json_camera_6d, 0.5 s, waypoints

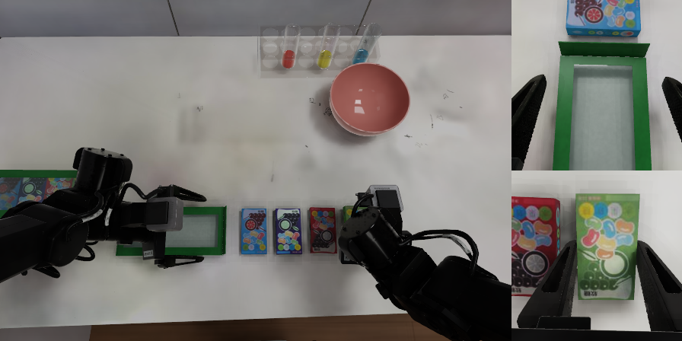R 186 106 593, -1 -20 98, 100 -1 1, 45. L -100 96 567, 79 17 59, 2 95 -30, 97. Camera 622, 0 -31 -95
{"right": {"position": [0.186, 0.106, 0.593], "rotation": [-0.007, -0.981, -0.196, 1.000, -0.009, 0.010], "gripper": 0.045}, "left": {"position": [-0.100, 0.096, 0.567], "rotation": [0.612, -0.248, -0.751, 0.018, 0.954, -0.300], "gripper": 0.097}}

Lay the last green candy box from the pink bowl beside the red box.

{"right": {"position": [0.185, 0.108, 0.599], "rotation": [-0.009, -0.981, -0.193, 1.000, -0.011, 0.008], "gripper": 0.040}, "left": {"position": [-0.102, 0.108, 0.600], "rotation": [0.616, -0.260, -0.744, 0.026, 0.950, -0.310], "gripper": 0.098}}
